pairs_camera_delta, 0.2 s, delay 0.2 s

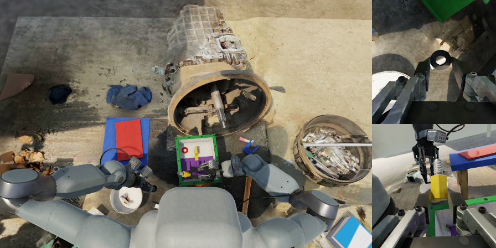R 9 233 1353, -98 16 13, -8 -85 52, 24. L -155 302 1386, 43 38 82, 70 44 -57, 32. Camera 1583, -1 -38 -93

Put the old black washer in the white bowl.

R: position x=+0 y=+0 z=+0 grip=-24 | L: position x=-20 y=+10 z=+8 rotation rx=+0.6 ry=-3.8 rz=+1.9 grip=-13
